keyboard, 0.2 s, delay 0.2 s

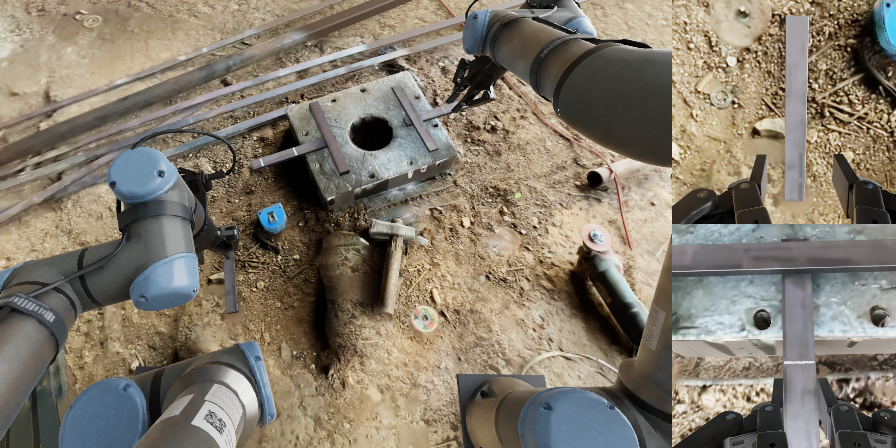R 302 744 651, -46 87 -18, -36 0 93, 25. L -238 706 235, 0 100 -1, 98 0 21, 46. Camera 831, 0 92 40, 100 -1 0

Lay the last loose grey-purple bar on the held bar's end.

R> x25 L> f1 w1
